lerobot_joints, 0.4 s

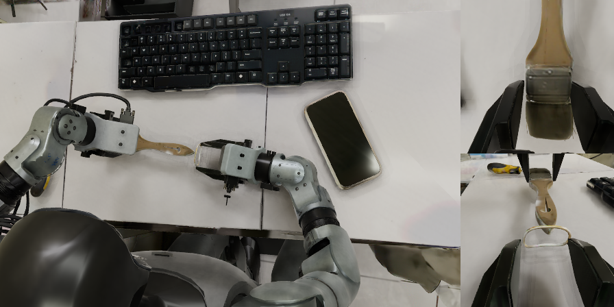R joints -22 -13 32 37 10 -34 54, 189 43 29, 13 98 -15, 99 -14 -5, 37. L joints -40 76 -48 -17 0 27 -65, 213 198 40, -4 -17 -98, -99 13 2, 37. Camera 146 -200 848, 6 23 -97, 5 -97 -23
{"right_j1.pos": -22.3, "right_j2.pos": -12.9, "right_j3.pos": 32.3, "right_j4.pos": 36.7, "right_j5.pos": 10.5, "right_j6.pos": -34.1, "right_j7.pos": 53.6, "right_grip.pos": 45, "left_j1.pos": -40.2, "left_j2.pos": 76.1, "left_j3.pos": -48.2, "left_j4.pos": -16.8, "left_j5.pos": -0.3, "left_j6.pos": 27.3, "left_j7.pos": -64.7, "left_grip.pos": 45}

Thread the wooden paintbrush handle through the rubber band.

{"right_j1.pos": -22.3, "right_j2.pos": -12.9, "right_j3.pos": 32.3, "right_j4.pos": 36.7, "right_j5.pos": 10.5, "right_j6.pos": -34.1, "right_j7.pos": 53.6, "right_grip.pos": 40, "left_j1.pos": -40.1, "left_j2.pos": 76.4, "left_j3.pos": -48.2, "left_j4.pos": -17.7, "left_j5.pos": -0.2, "left_j6.pos": 28.1, "left_j7.pos": -64.6, "left_grip.pos": 30}
